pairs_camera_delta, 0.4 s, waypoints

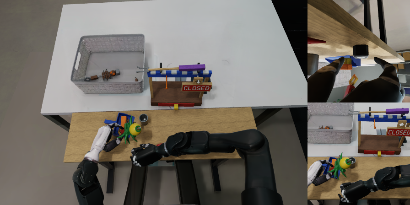R -72 209 838, -57 -12 81, -62 72 -33, 54, tips 2 81 169, 2 149 186, -10 96 122, -27 101 119, -48 106 117. L -124 120 807, 81 -11 57, -23 -97 13, 15, tips -4 107 162, -3 144 171, 7 109 114, 24 112 115, 42 111 114. Camera 862, -4 -45 -89

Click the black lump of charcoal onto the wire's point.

R: position x=+2 y=+8 z=+12 rotation rx=-0.3 ry=+0.3 rz=-0.3 grip=-5 thumb thumb_x=+0 thumb_y=-1 thumb_z=+0 index index_x=+0 index_y=+0 index_z=+0 ring ring_x=+0 ring_y=+0 ring_z=+0 | L: position x=+1 y=-2 z=-1 rotation rx=+0.4 ry=+0.2 rz=+0.3 grip=-15 thumb thumb_x=+0 thumb_y=-1 thumb_z=+0 index index_x=+0 index_y=-1 index_z=+0
